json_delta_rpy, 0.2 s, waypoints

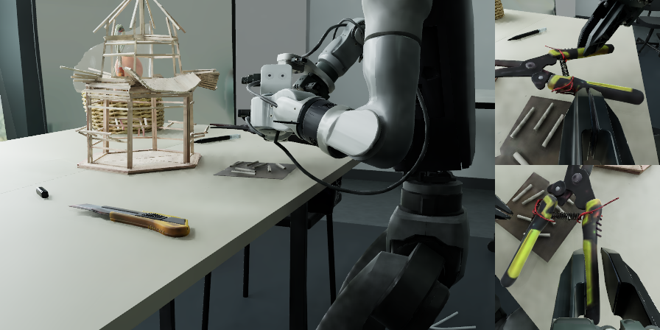R 240 -138 69, 47 51 -72, 66 -74 -9, 14. L 215 -41 77, 25 -94 -21, -97 -26 0, 0. Camera -128 922 199, 38 -91 -18, -92 -39 0

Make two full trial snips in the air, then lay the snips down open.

{"right": {"position": {"x": 6.9, "y": -1.7, "z": 5.6}, "rotation": {"roll": 8.8, "pitch": 0.5, "yaw": -1.4}, "grip": 0.00}, "left": {"position": {"x": -0.1, "y": 5.1, "z": -2.9}, "rotation": {"roll": -0.2, "pitch": 0.1, "yaw": 0.1}}}
